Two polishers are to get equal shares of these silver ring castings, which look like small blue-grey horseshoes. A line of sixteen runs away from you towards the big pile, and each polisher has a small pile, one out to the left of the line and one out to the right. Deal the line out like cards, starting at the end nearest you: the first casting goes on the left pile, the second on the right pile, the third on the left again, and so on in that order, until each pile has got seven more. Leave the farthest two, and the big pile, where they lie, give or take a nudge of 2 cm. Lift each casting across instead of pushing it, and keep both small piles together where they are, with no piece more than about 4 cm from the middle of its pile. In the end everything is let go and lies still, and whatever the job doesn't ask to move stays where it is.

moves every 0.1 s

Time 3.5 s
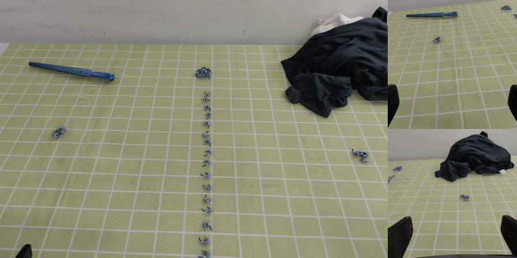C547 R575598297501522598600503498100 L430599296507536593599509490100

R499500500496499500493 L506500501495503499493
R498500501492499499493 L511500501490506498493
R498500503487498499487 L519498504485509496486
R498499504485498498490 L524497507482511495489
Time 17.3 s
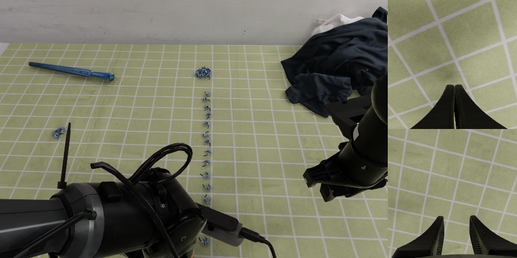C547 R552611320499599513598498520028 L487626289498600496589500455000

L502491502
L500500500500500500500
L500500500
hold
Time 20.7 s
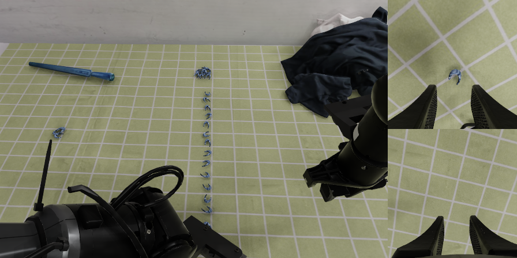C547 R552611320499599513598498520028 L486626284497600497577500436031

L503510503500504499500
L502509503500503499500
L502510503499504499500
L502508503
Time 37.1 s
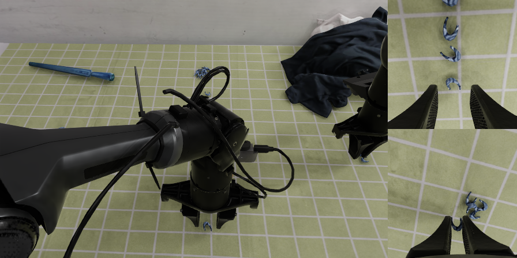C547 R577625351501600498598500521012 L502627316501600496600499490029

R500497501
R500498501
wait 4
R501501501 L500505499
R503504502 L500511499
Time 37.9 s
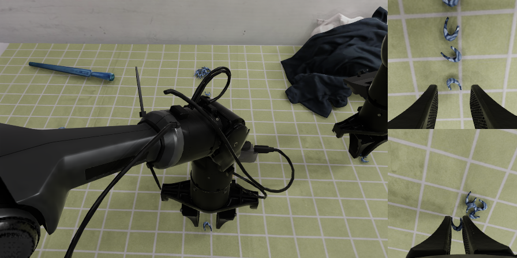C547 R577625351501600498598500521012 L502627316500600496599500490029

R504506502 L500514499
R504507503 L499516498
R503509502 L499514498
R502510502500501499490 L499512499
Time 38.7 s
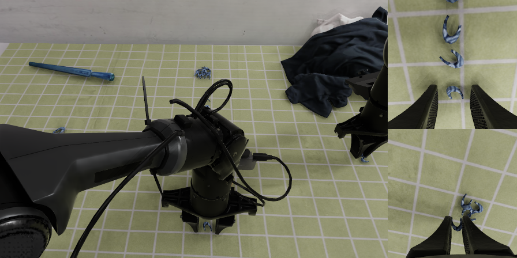C547 R578626351501600498598500521012 L501631316499600496599500490029

R500508500500500500514 L499505499500500500471
R500508500499500500513 L499505499500500500471
R500508499499500500509 L498505499500500500486
R500506499 L498505499499500501487
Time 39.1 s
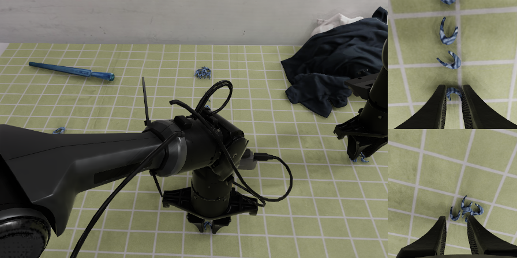C547 R578627352501600498598500521023 L502631316500600497599499489014

R500504499 L498504499499500501487
R500502499 L498504499499500501487
R500490500 L498488499
R500479500501500500500 L498471499
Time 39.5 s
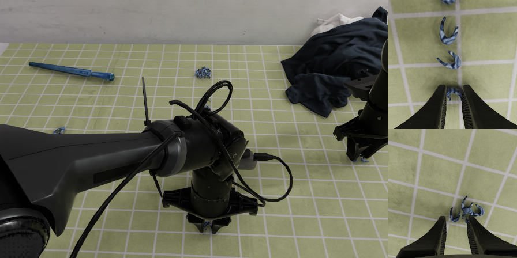C547 R578627352501600498598500521023 L502631315500600496599500489014

R500480500 L498473499
R500483500 L500477501
R500488500 L501485503
R500491500 L501489503
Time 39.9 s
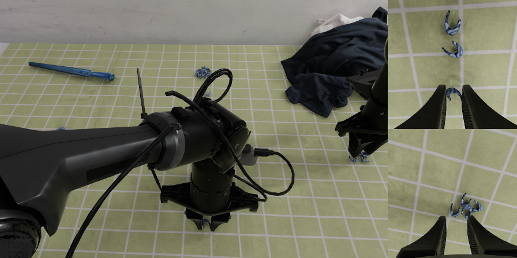C547 R578625352501600498598499521023 L501627315499600495599501489014

R500491501 L501489503
R500491501 L501489503
R500493501 L501491503
R500496500 L501494502
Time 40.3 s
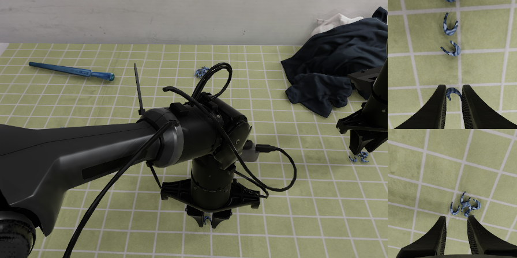C547 R578623352501600499598499521023 L502625315500600496599500489014

L500497501
hold
hold
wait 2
R493498497 L492499506
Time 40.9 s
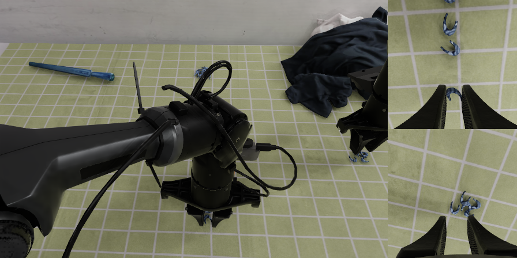C547 R578622352501600499598499521023 L502624315500600496599500489014

R486497494500499500500 L484497511
R477496490500498500500 L474495517501500500490
R470497487499496500500 L468495520502501500490
R467498486499496500500 L464498520
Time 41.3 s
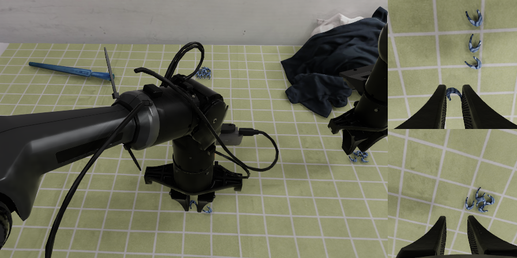C547 R572620350501600500597499523023 L494621322501600498599499490014

R467499486499496500500 L464499521501502501490
R467500485499496499500 L464500521501502500490
R467500486499496499500 L464500521502502500490
R467500486499497499500 L465501521502502500490
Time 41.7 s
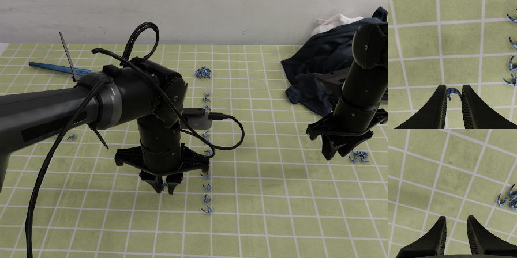C547 R560619346500600499596500527023 L483620329500600499599500489014

R469501486500497499500 L466501522502502500490
R470501485500496499500 L466501523502502500490
R470502485500496499500 L466501523502502500490
R469502486500496499500 L466501524503502499490
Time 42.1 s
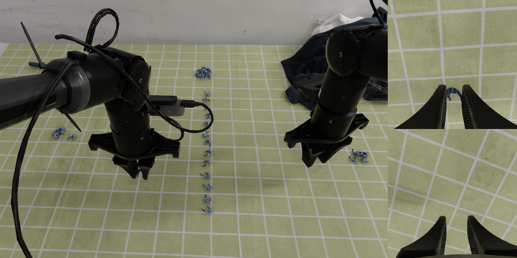C547 R550618341501600499595500531023 L471620337500600500599500488014

R469502486500496499500 L467501525503503499490
R469503487500496499500 L468501526503503499490
R470503487500496499500 L468502526503502499490
R470503487500496499500 L468504525
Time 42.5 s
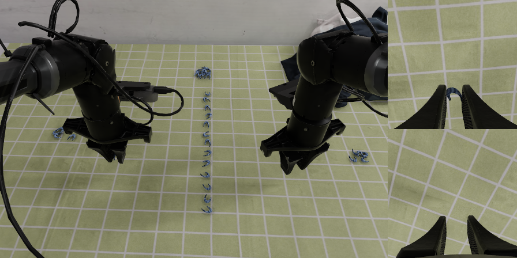C547 R539618338501600499594500535023 L459618345500600504599500486013

R470504486500496499500 L468505525502501499490
R469504487500496499500 L469505525
R469504487500496499500 L469506524502502498490
R469505488500496499500 L469506524501502498490
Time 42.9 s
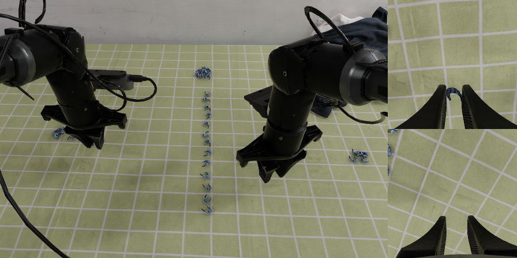C547 R529618333500600499592500539023 L448618354501600507599500485013

R469507489500496498500 L469507523501502498490
R469509488500497498500 L469507523
R470510487499497498500 L469507522501501498490
R470510487499496498500 L469508522
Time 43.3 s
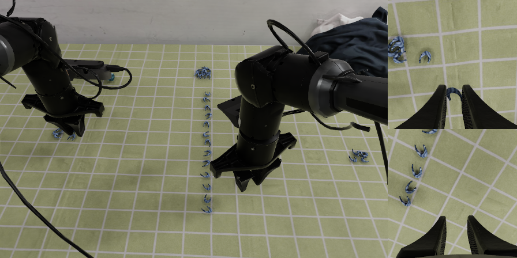C547 R518619330500600500591500542023 L437619363502600509599500484013

R470510487499496498500 L469508522501501498490
R471511488500496498500 L471509521
R475512489500497498500 L475509518500502498490
R480511491500497498500 L481509514
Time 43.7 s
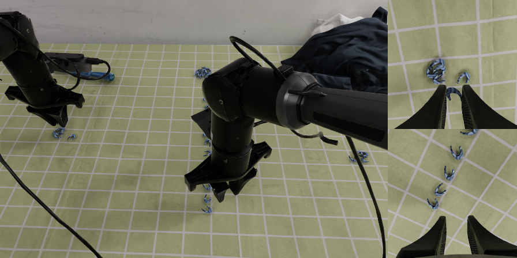C547 R509621326501600499589499546023 L426620370502599511599500484013

R484511494 L486509511
R487510495 L489509509500501498490
R490510496500498499500 L491509508
R491509497 L493508507
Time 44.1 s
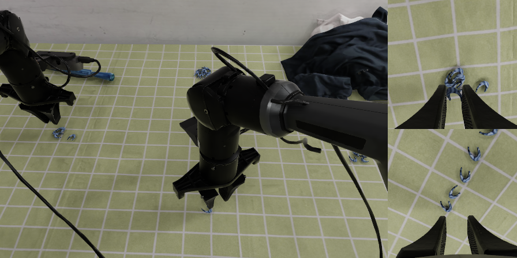C547 R505623325501600499588499547023 L422621373502599511598500483013

R492509498 L495508506
R492509498 L496508505
R493509498 L496508504
R493509498500498499500 L496508504
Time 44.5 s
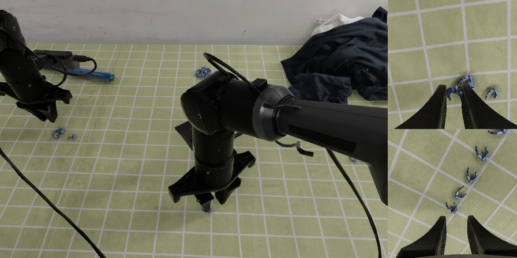C547 R504624324502600498588499547023 L419622376502599512598500482013

R493508498 L497508503
R495507499 L500507502
R496506500 L502506501
R497506500 L503506500
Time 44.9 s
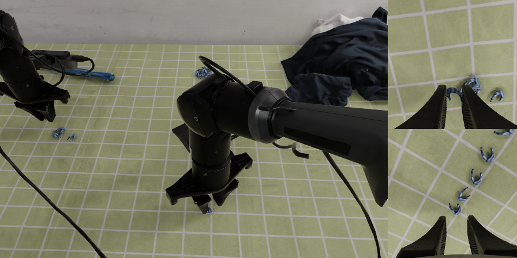C547 R503625323502600498588499548023 L418623376502599512598500483013

R497506500 L503506500
R498505500 L503506500
R498504500 L502505500
R498503501 L501503500
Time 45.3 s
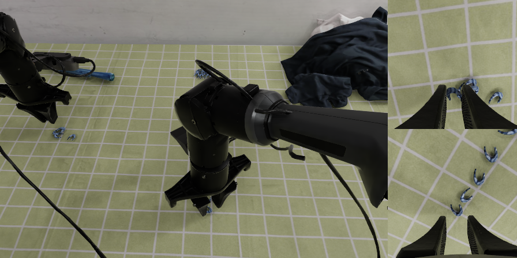C547 R502626323503600498587499549023 L419624376504599511598498482013

R499501501
hold
hold
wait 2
R500505501 L500502500
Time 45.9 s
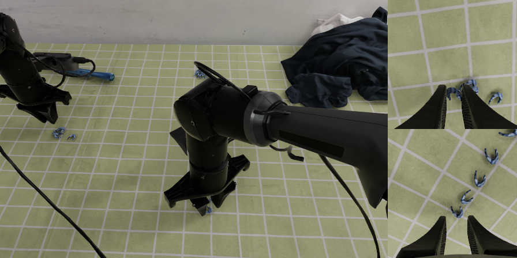C547 R502626323503600499587498549023 L419624376504599511598498482013

R500510502 L500505500
R500514502 L500507500
R501516501 L500509499
R503514499 L500510499
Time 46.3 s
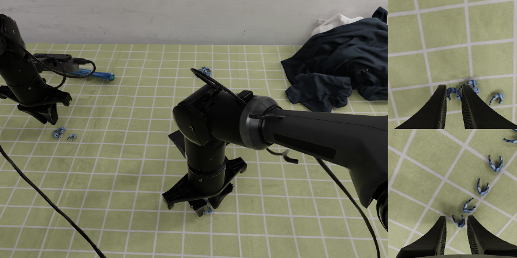C547 R501629324502600500587499549023 L419625376504599511598498482013

R503512498 L499510500
R503509498 L499509500
R503507498 L500508500
R502506499 L500507499
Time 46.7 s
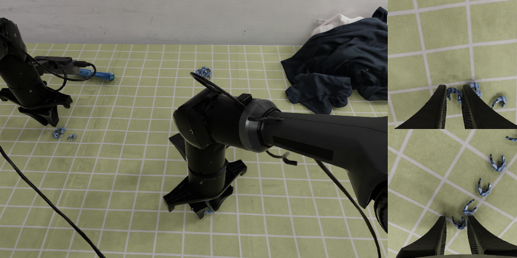C547 R501630324502600499587499549023 L419627376504599511598498482013

R502506499 L500506499
R502506499500500499476 L500505499501500500514
R503504498499500499476 L500504500501500500512
R502503497499500499488 L500503500501500500509
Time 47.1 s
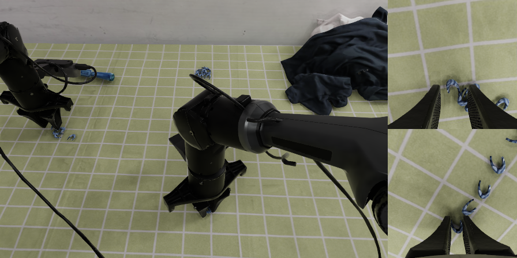C547 R501631324502600500587498549013 L419628376504599511598498482024

R502503498499500499488
R502503498499500499488
R502503498
R502486498 L500487500
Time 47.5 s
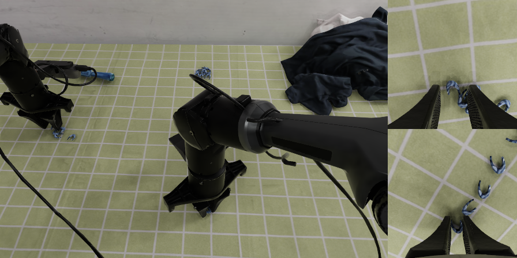C547 R501631324502600500587498549013 L419628376504599511598498482024

R502469498 L500475500502500500500
R501471498 L500478500
R499475501 L500484500
R497482502 L500492500
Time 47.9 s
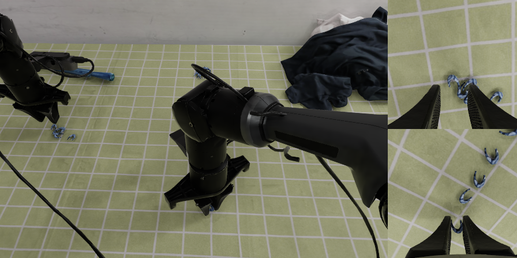C547 R503627323504600498587497549013 L419624376504599513598498482024

R497486503 L500496500
R497487503 L500496500
R497486503 L501496500
R497488502 L501498500
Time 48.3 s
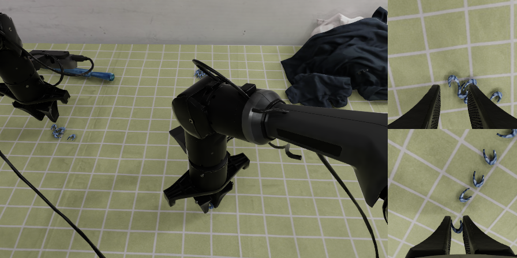C547 R502625324503600499587498549013 L419623376504599513598498482024

R498493501
R499497500
hold
hold
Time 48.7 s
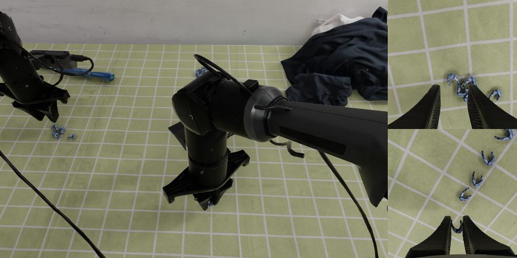C547 R502624324503600499587498549013 L419623376504599512598498482024

hold
R508498504 L509498495500501500500
R516496508 L517496491500502500500
R527496512500501500490 L527496486499504500500
R535497514 L536496484499505500500
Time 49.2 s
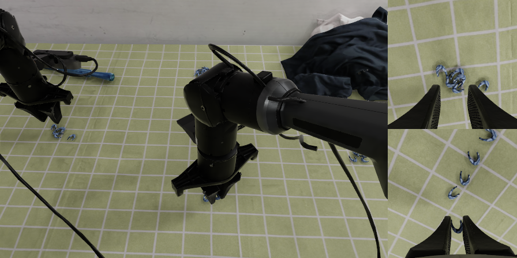C547 R507621326502600500588498548013 L423621373505599511598498479024

R538499516500501500490 L540498482498506501500
R537499516 L540498482498506501500
R537500516500501501490 L539499482499505501500
R536500517 L537500481499505501500
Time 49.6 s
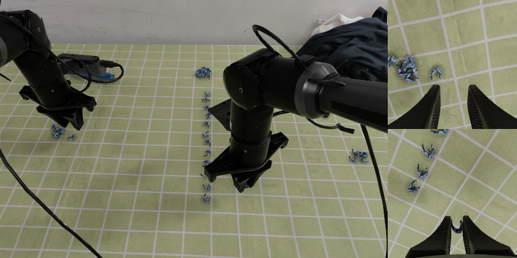C547 R519620331503600499588498547013 L437619366506599509596497473024

R536501517 L537501481499505502500
R535501517501501501490 L536501481499505502500
R535502516 L537501481499506502500
R535502516 L536502481499506502500
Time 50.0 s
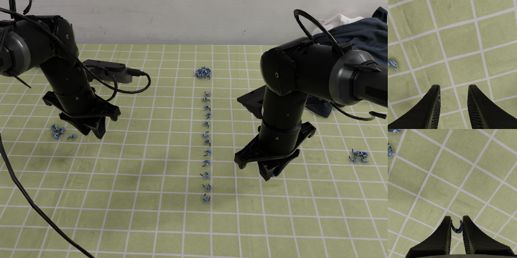C547 R531619336503600500589498546013 L449618360506600506594496466024

R535502516501501501490 L536502481498506502500
R536502516 L536503481498505502500
R536503517 L536503480498505503500
R536503517501501502490 L535504479498505503500
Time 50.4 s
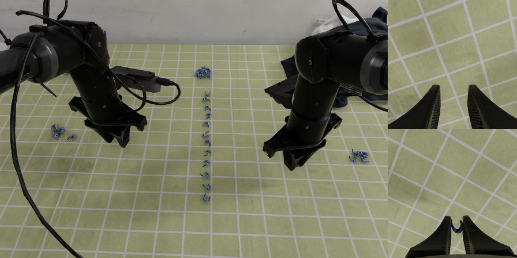C547 R543619341502600500589498545013 L462618354506600505592497460024

R535503517 L535505478498506503500
R535504517 L534505477498506503500
R535504518 L534506477498506503500
R535505519501501501490 L534506478497506503500
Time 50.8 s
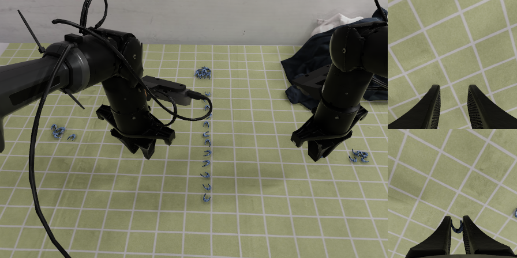C547 R555618346501600501590499544013 L474618347505600503589497454024

R535507518 L534507478497505503500
R535508517 L534508478498505503500
R535509517500501501490 L534509480498505503500
R535509517 L535511481498506503500
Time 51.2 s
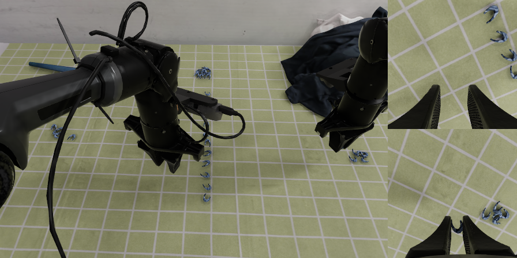C547 R567619351501600502591498542013 L486619340504600501586497448024

R534510516 L533513482498506503500
R530510513 L528513483498505503500
R524509509499501501490 L522512486498504503500
R519509507 L517511490499503503500
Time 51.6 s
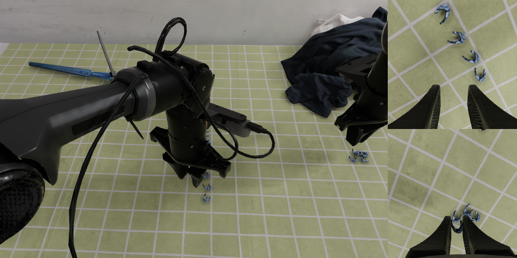C547 R576620356500600503591498542013 L496622335503600499582497444024

R516509506 L513511492499502503500
R514509505 L511510493499502503500
R512509504 L508510494499502503500
R509508503 L507509495
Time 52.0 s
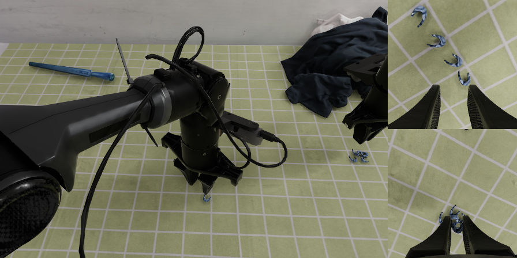C547 R580621358500600503591498541013 L500623332502600498581497442024

R508508502 L506509496
R508508502 L505509496
R509509502 L505510496500502502500
R508509502 L504509497
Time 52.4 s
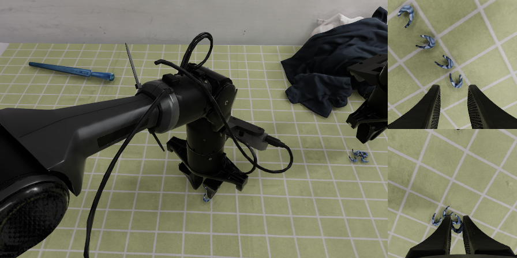C547 R583622358500600503591498541013 L501625331501600497581497441024

R505508501 L502508498
R502507500 L501506499
R501506499 L500506500
R501506499 L500506500
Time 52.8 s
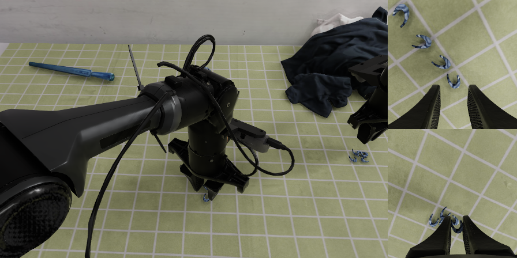C547 R583623359500600503591499541013 L502625331501600497581497441024

R502505499 L500506500
R501503500 L500504500
L500503500
hold
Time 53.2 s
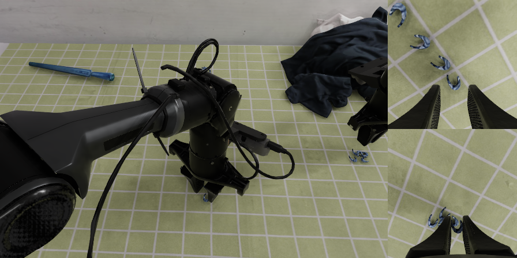C547 R583624358499600502591500541012 L502626330500600497580499440024

hold
hold
hold
hold
R500502500 L500506499
